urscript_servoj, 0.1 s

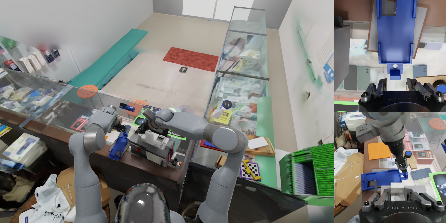R joints -114 -74 78 89 122 -28 -15, 566 94 245, 32 58 -75, 87 -48 0, 26. L joints 126 83 -31 -63 30 -40 -21, 686 224 73, 25 -9 -96, 33 94 0, 41. Camera -105 -49 1154, 67 -5 -74, -6 -100 1
servoj([-1.9914, -1.2902, 1.3596, 1.5450, 2.1222, -0.4846, -0.2668]) # right
rq_move(190) # right
servoj([2.2016, 1.4470, -0.5358, -1.0973, 0.5167, -0.6941, -0.3657]) # left
rq_move(153) # left

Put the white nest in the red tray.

servoj([-1.9836, -1.2902, 1.3638, 1.5387, 2.1237, -0.4922, -0.2717]) # right
rq_move(255) # right
rq_move(151) # left
